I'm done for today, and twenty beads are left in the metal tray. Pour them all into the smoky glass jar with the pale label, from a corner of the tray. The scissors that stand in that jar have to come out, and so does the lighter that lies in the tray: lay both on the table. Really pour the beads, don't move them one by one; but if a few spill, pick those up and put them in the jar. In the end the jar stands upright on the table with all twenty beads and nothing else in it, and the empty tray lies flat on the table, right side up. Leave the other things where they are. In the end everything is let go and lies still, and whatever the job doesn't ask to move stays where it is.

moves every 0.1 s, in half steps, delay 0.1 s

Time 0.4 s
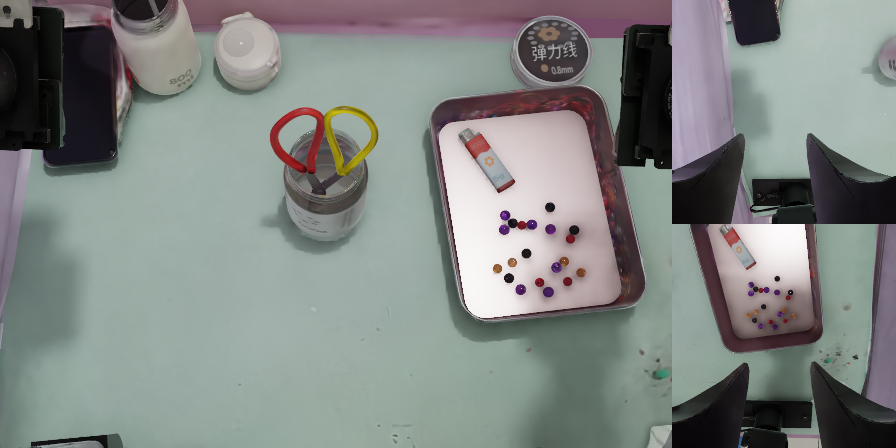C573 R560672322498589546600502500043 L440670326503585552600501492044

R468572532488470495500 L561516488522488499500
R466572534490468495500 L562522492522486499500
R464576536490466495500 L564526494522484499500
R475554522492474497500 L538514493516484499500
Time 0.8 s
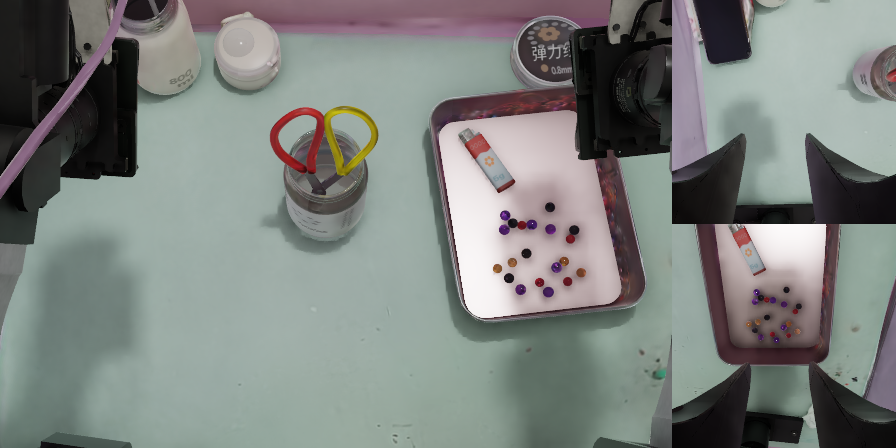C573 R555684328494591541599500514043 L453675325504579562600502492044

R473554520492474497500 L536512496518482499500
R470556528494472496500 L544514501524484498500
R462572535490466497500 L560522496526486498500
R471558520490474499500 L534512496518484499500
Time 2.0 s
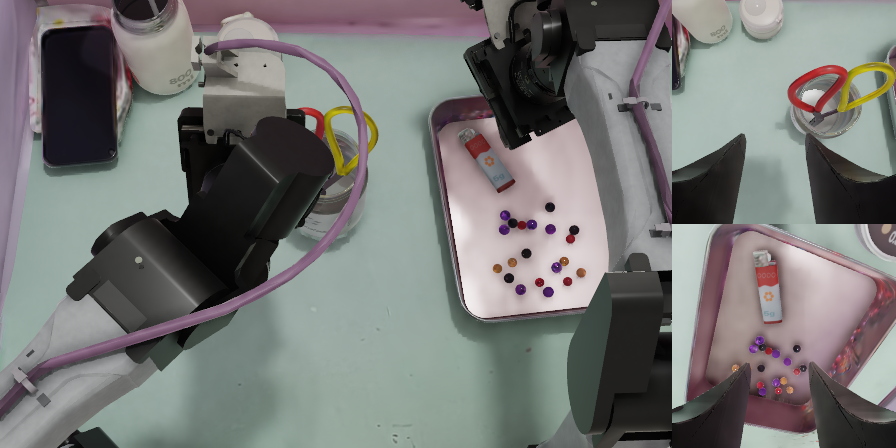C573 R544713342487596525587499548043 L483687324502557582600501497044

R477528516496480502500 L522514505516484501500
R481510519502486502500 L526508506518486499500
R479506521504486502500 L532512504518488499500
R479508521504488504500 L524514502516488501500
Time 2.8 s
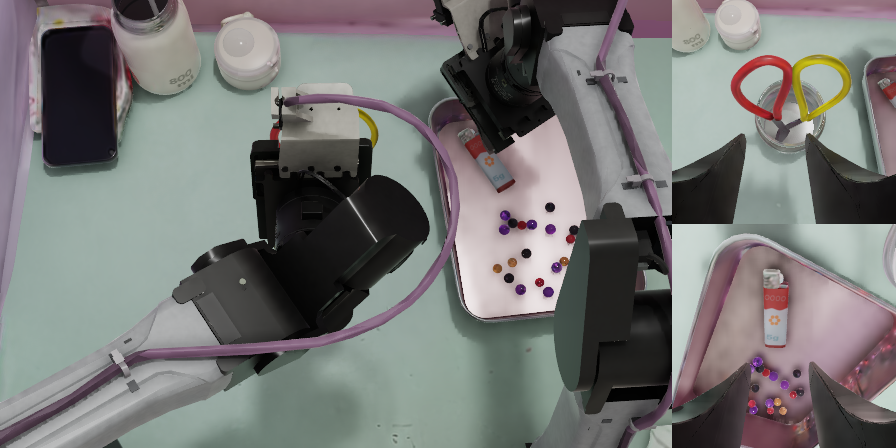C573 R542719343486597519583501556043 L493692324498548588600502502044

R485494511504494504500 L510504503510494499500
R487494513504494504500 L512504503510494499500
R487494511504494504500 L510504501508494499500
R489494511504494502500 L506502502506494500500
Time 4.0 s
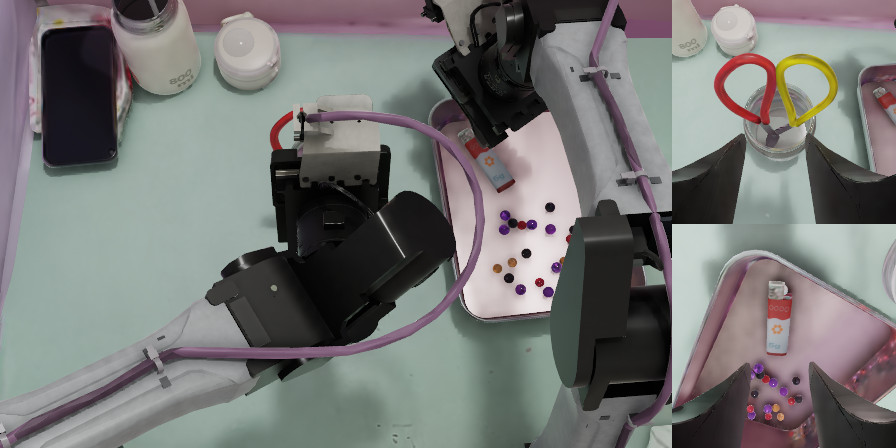C573 R540719345484597521581501559043 L496693324495543590600502504044

hold
hold
hold
R500508500500502500500 L500502504502500498500
R500518500500504500500 L499506510
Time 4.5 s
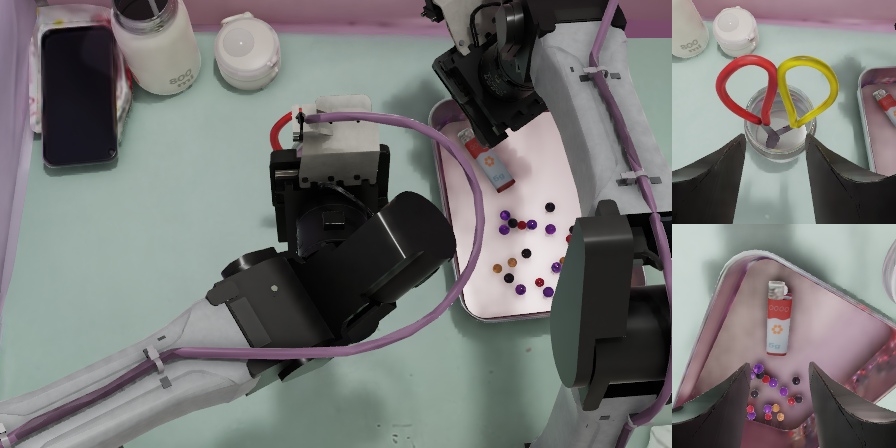C573 R540719345484596522581500559043 L496693324495543590600501505044

R500542494498510500500 L495514522
R501564484494514500500 L494518532502500502500
R502562472488514501500 L492518527
R502558470488512499500 L490520525497504508500
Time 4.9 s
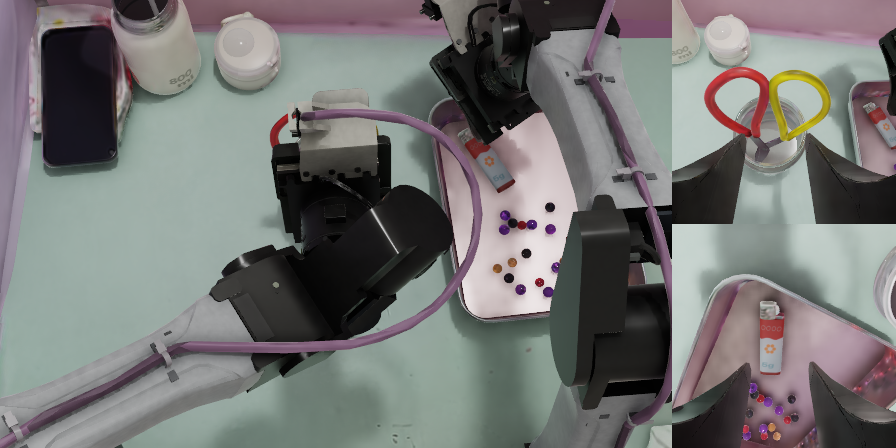C573 R540724347484596525582499557043 L497694328495539592600497507044

R502550476492512499500 L494518526496504506500
R505548478492510499500 L494518528496504506500
R506540476490510499500 L493518518494506506500
R506536476490508497500 L495514516494506506500
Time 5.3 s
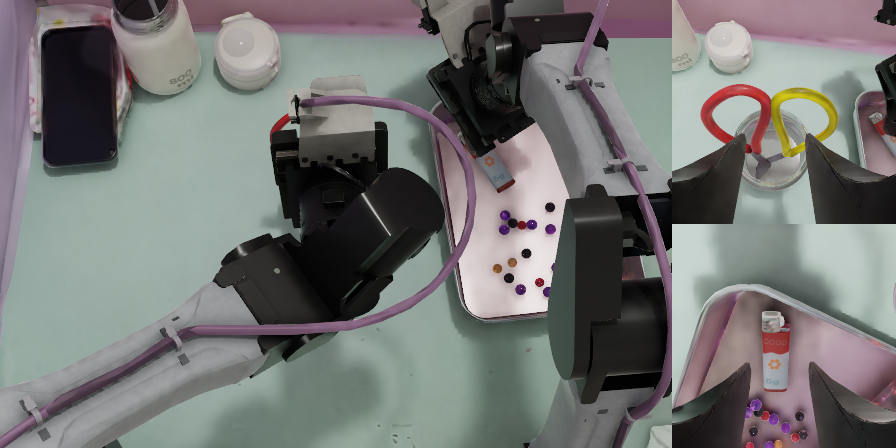C573 R539730347484596525584500555043 L496696332494539592600498507044

R507534478492508497500 L497512516494506504500
R507534480492506497500 L497512516496504504500
R507536478492506497500 L497510516496504502500
R509532477492506497500 L497510514496504502500
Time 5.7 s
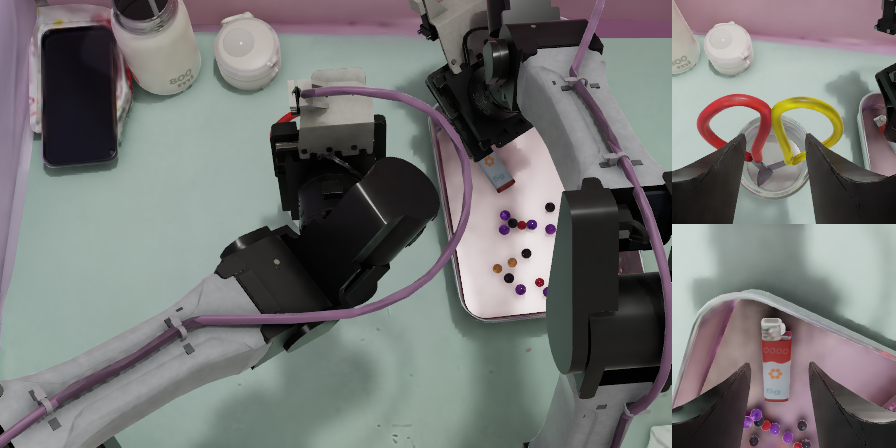C573 R539733347484595525584500554043 L496697334495539592600498507044

R508530475492506497493 L495510514496504504500
R509530477492506497493 L497512514496504504500
R509526477492506497500 L497510510494504504500
R509524477492506497500 L496508506494504504500
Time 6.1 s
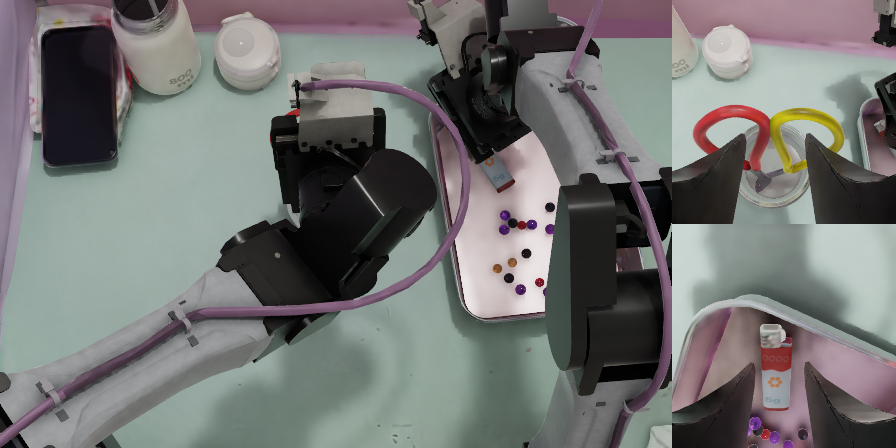C573 R539735347484596525584500554036 L496698336494539592600499507044

R507518478492506497500 L496504506496504502500
R507518480492506497500 L496504504496504502500
R509516479492506497500 L496504504496504502500
R507516480492506497500 L496504504496504502500
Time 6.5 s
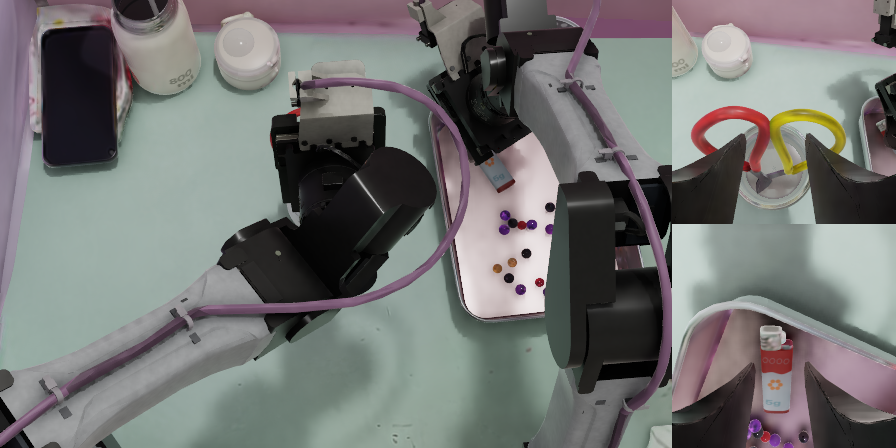C573 R539735346484596524584500554036 L496698336495540592600499506044

R507512482494506496500 L498502504
R505508488496504498500
R503504492
R504502494
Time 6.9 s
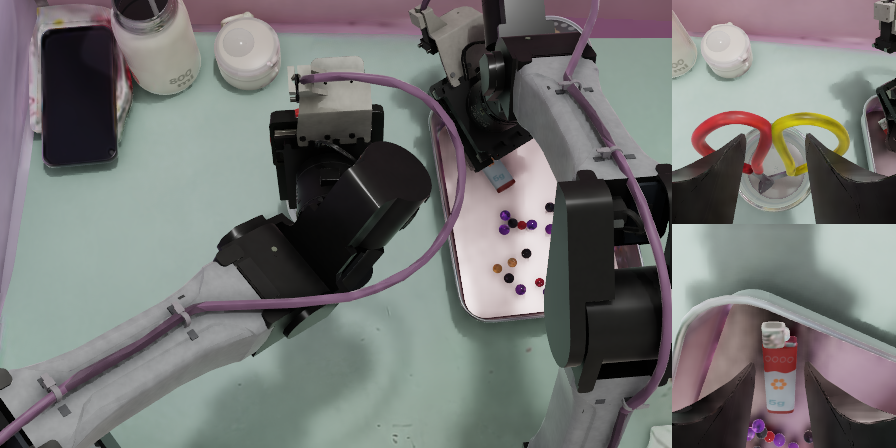C573 R540737345485596522585501553036 L496699336496541591600500505044

R502502494
R502502494
R502504494
R502502496498500500473 L498498500500500500460
R500500500498500500473 L500498500500500500460
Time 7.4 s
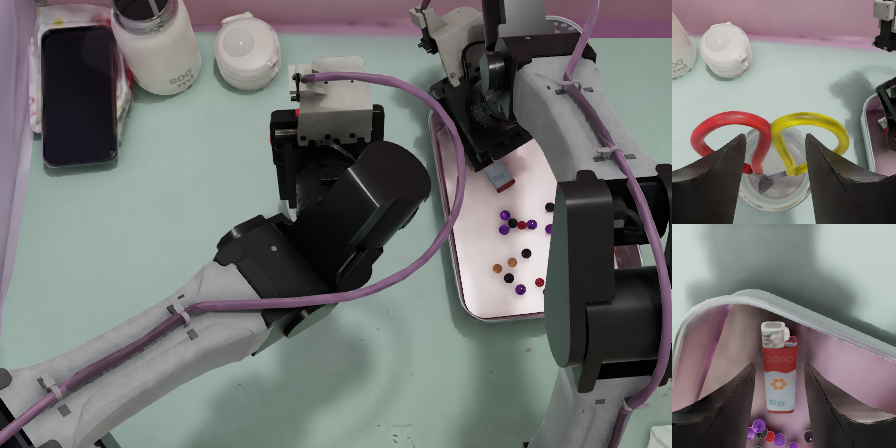C573 R540737345487596523585500552024 L495699336495541591600500505026

R496496500498500502485 L500494500500500500474
R496492502500500502488 L502490500500500500474
R496478504500500502488 L504476504500500500474
R496466504500498502488 L506464506
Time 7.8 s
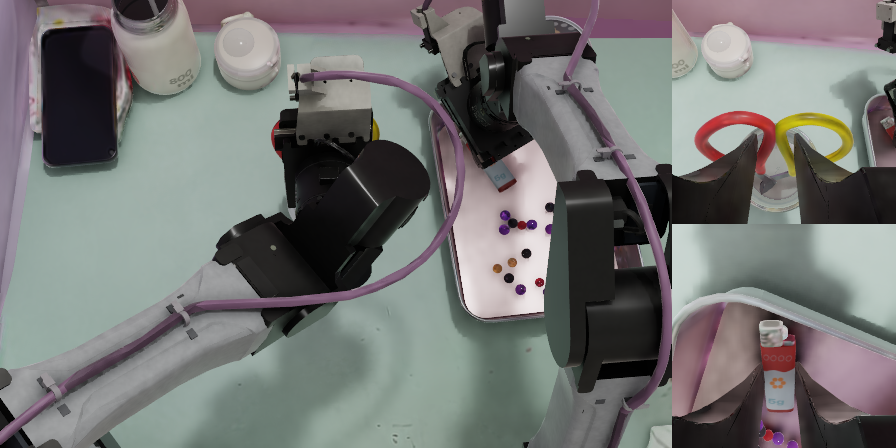C573 R540737344487597522586500551022 L495699336495542591600501505027

R497444508 L511440513
R495422522508498503490 L515418519506500496490
R494402536516498503490 L520392527508500493490
R493392541520498503490 L520378529508500493490
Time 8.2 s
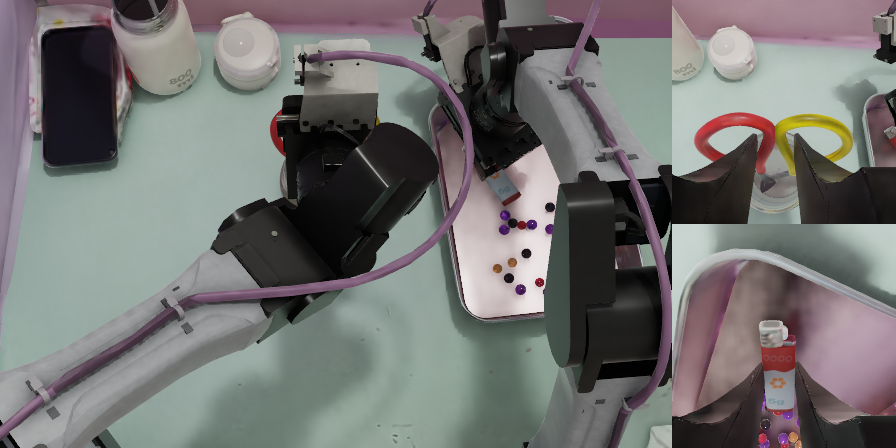C573 R541733340487598513586504551022 L496691337495544590600504504027

R494404536520498503490 L520386529507500491490
R494418534520498503490 L518406525507498491490
R494434530518498503490 L513428519508498493490
R494442526516498503490 L513442515506500496490
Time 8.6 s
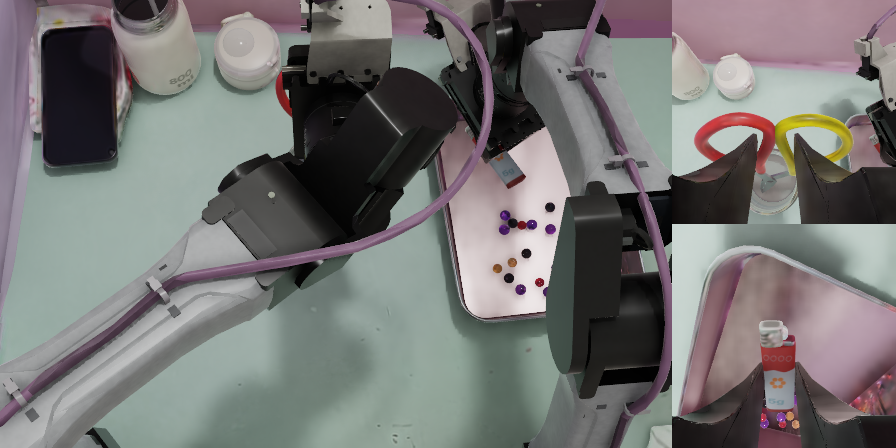C573 R540726342487598515586503551022 L498677341495543590600502504027

R494444528518498503490 L509446513506500496490
R494446528518498503490 L507452512506500496490
R496446526518498503490 L507456510506498494490
R496448526518498503490 L507458510506498496490
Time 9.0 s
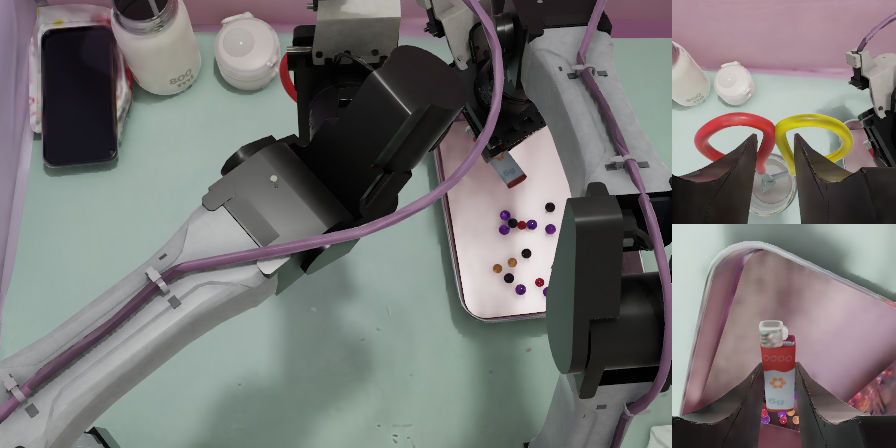C573 R540725342487598514586504551022 L499674341495543590600503504027

R496448526518498503490 L507456512506498494490
R496448526518498503490 L507456510508498493490
R496448526518498503490 L507458510508498493490
R495456522514498503490 L505464508506498494490
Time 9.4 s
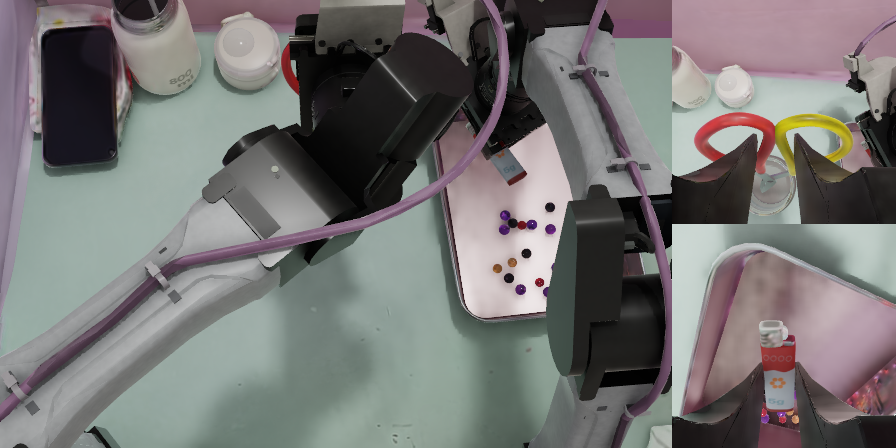C573 R540722343487597518586502551022 L499671342495543590600502504027

R497474512508498501490 L505470508506498496490
R496494504 L502472506506498496490
R498504498 L502474506506498496490
R498504500 L502472506506498494490
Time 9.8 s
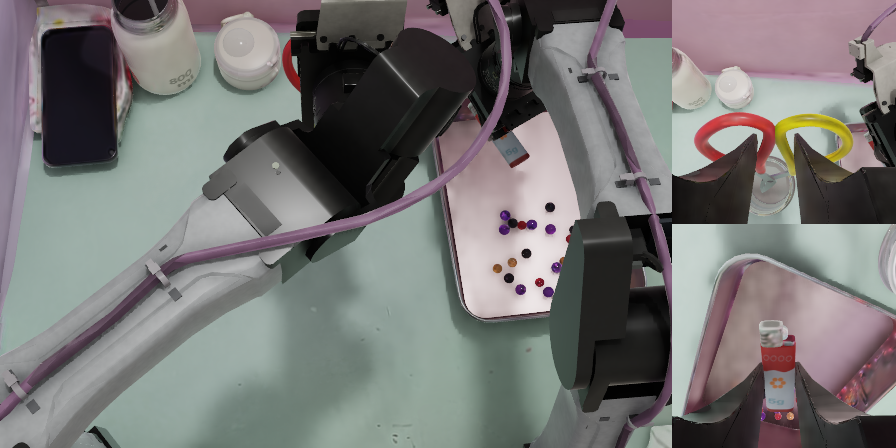C573 R540718345487597522586500551022 L499671342495543590600503504027

R496504500 L502472506506498494490
R496504500 L502478504506498496490
R496504500 L500488502
L498494502
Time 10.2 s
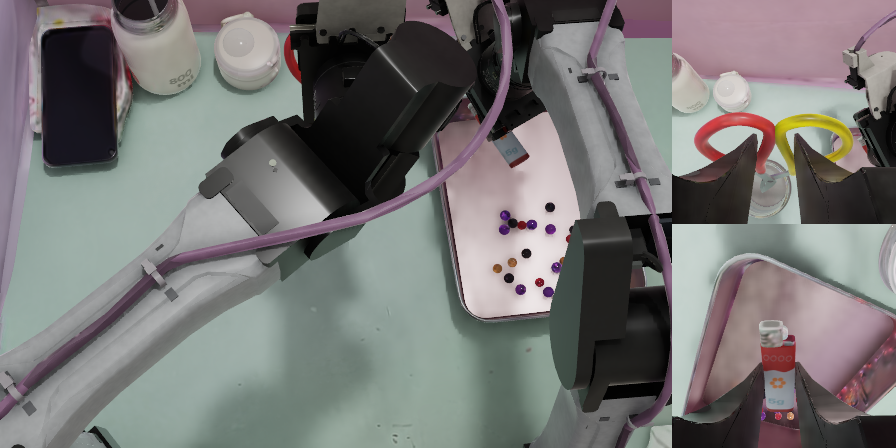C573 R540718345487597522586500551022 L500668343496542591600501504027

L498494502
L498494502
L498494502
L500496502
L500496500
R502504500
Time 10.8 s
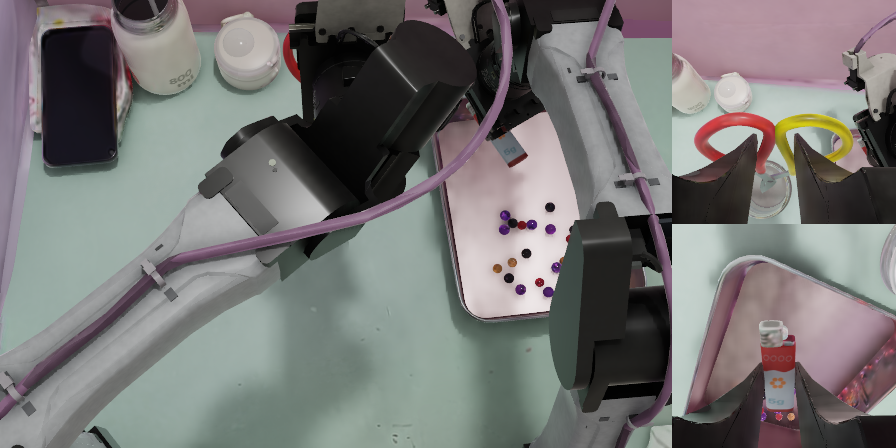C573 R540718345486597522586500552022 L500668343495541591600501505027

R502504500
R502504500
R502504500
R502504500
R500504500
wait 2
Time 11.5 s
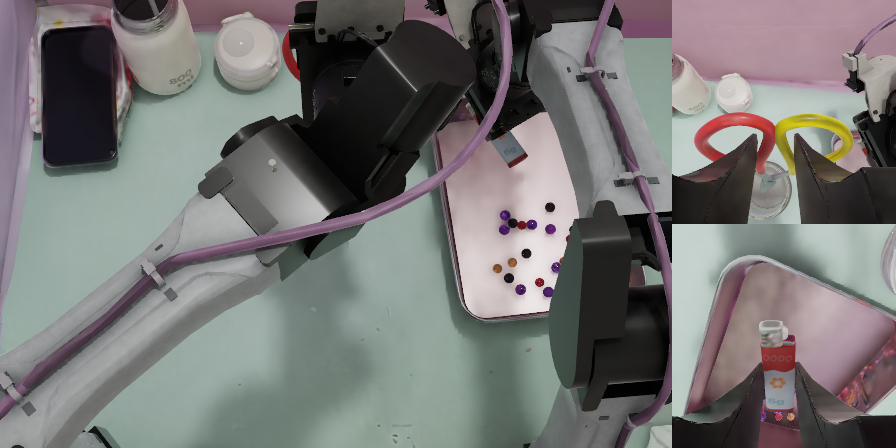C573 R540719345486597522586501552022 L500668343495541591600501505027

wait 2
R497500488 L491504493494502500490
R494500476 L483506485488502501490
R486500447 L462514470476504500490
R479498421 L445518458468504496490
R482484437 L458508465473504490490
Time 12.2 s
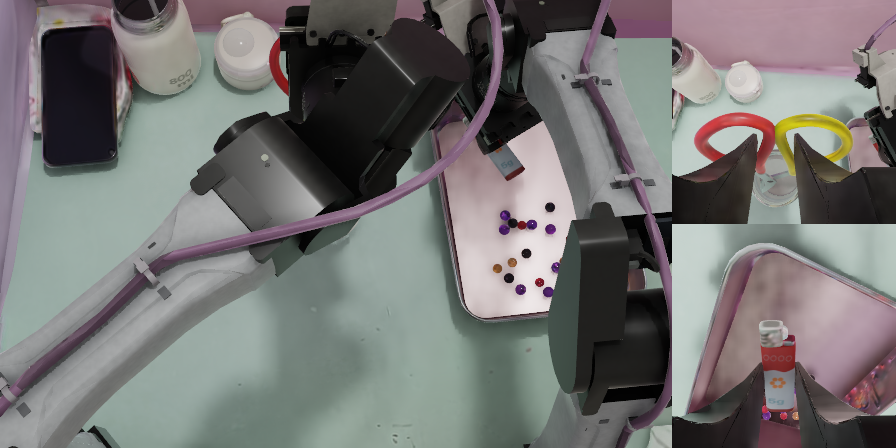C573 R538721338486597518584502554022 L493672339492551585600508505027

R482478439508504501490 L461500460473506486490
R481486429506506502490 L457506453469506486490
R483492427502506500490 L459512455469506490490
R481490429504506500490 L465524456469506488490
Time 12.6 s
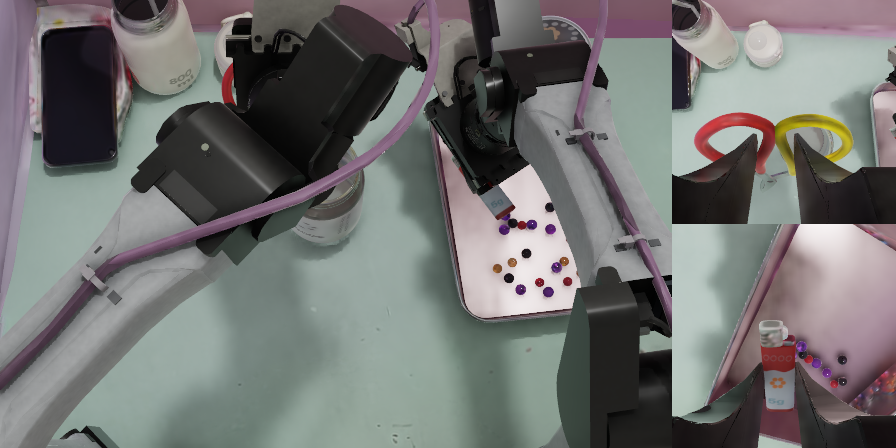C573 R534719328485597519583502555022 L485673334493564576600507504027

R483494423504508500490 L467540454465508488490
R487496429504508498490 L467544456465508492490
R487494433506510498490 L471564456464508494490
R487496433506510498490 L473586454460510497490
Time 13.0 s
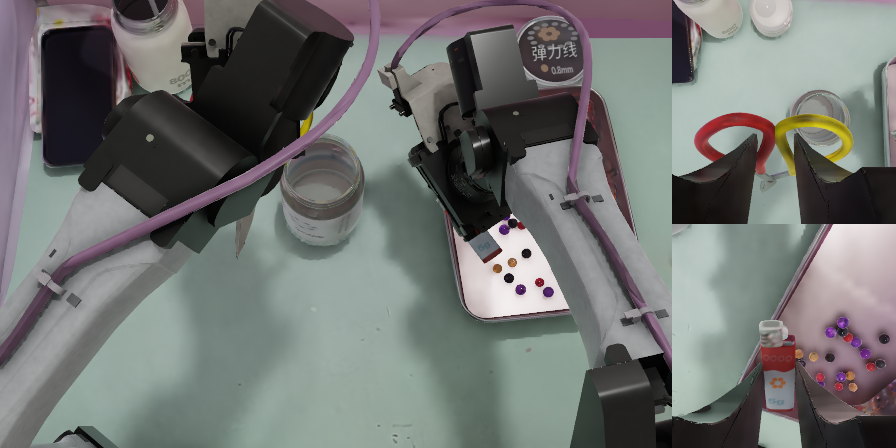C573 R530719317484597520583503556022 L479676330496573568600502503027

R489498431504510498490 L471596452456510501490
R489498431504510498490 L468598448456512501490
R491500426502510496490 L468598448456512499490
R491502426502510496490 L468596448456510499490
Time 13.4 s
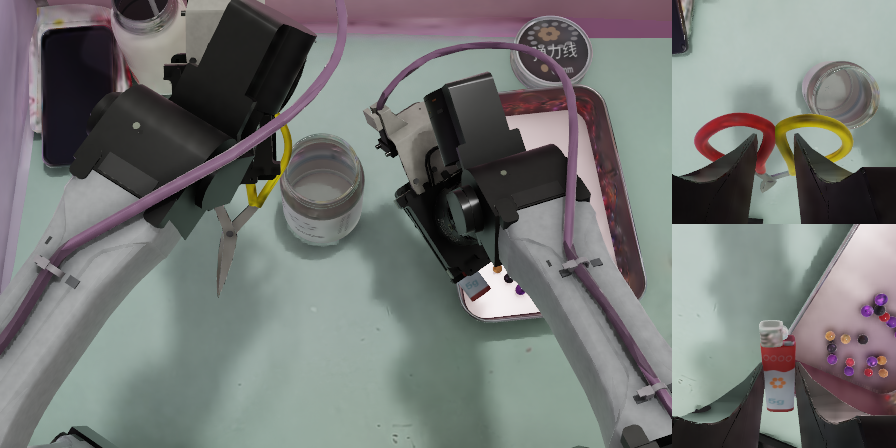C573 R526718307483596520583502556022 L474689326496585553600503501027

R493504424502512496490 L470594448456510497490
R493504422502512496490 L472596448454512497490
R495506426502512496490 L472598448454512499490
R496512436502514498490 L474602448454512499490
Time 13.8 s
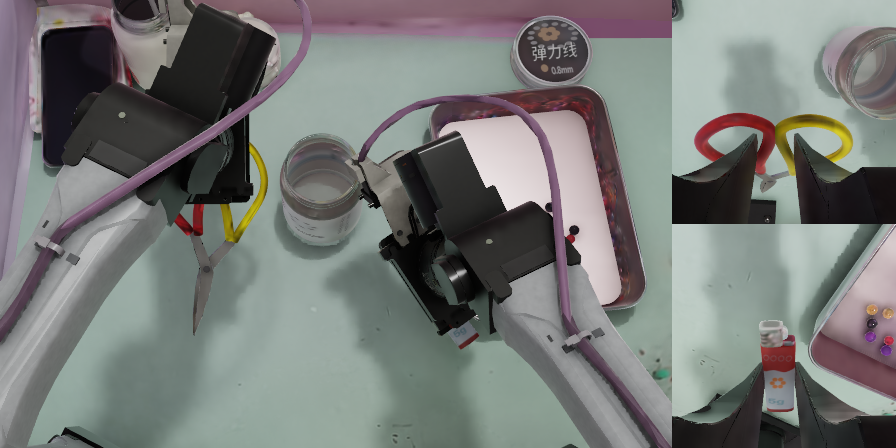C573 R522717295483596521582502557022 L468700322497592538600503499027

R500520442502514496490 L472604444452512499490
R503524448500514496490 L474598448454510497490
R508536463502514496490 L474598448454510495490
R511548477502512496490 L472598446454510495490
